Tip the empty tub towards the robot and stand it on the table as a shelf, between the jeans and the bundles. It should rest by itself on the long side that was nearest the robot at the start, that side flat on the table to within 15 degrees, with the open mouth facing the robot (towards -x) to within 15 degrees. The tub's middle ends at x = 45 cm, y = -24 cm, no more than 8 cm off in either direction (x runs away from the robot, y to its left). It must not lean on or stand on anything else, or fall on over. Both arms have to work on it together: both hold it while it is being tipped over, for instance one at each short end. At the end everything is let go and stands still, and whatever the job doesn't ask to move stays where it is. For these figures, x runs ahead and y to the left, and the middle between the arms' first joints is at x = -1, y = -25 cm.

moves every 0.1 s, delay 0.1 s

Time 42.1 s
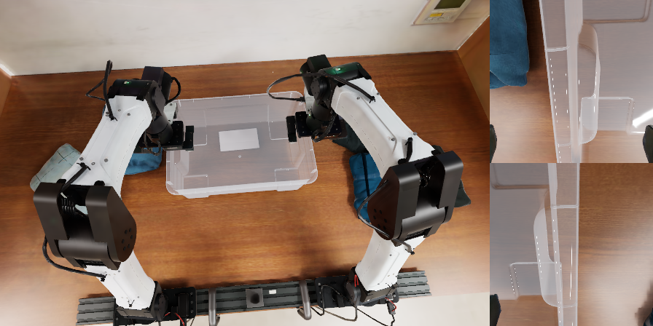C569 R547670331501600501599499514100 L450671323501600508600499508099

R495505507497499502500 L499503508498498498500
R496502507 L499499508500498498500
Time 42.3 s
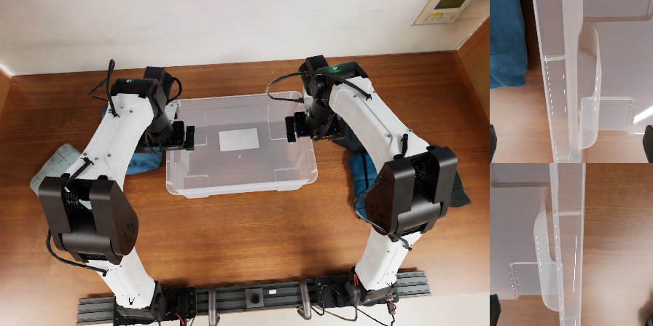C569 R546671331501600499599499515100 L450673323501600505600499508099

R496499508 L499497508501498498500
R497496507 L499494508502498498500
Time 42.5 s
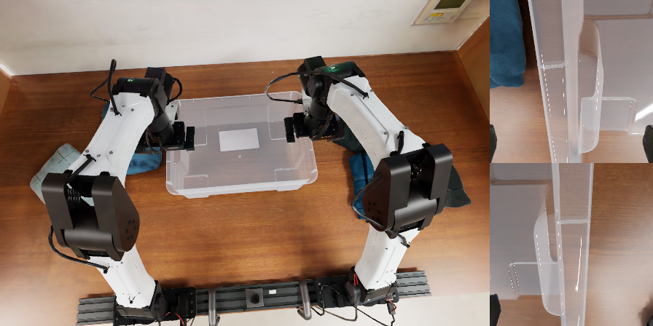C569 R546673331501600497599499515100 L450674323501600503600499508099

R497496507 L499494508502498499500
R498496507 L499495507502498499500
